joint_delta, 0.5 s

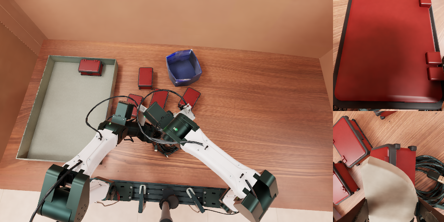R joints 52 98 86 -62 16 98, 271 14 175, 38 4 -93, -69 -65 -31, 45. L joints -13 83 40 -23 49 1, 252 63 104, 10 -79 -60, -45 -57 68, 72. Camera 74 20 893, 33 1 -94, 7 -100 1

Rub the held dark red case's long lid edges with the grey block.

R424502611385464496455 L498491503497495489459
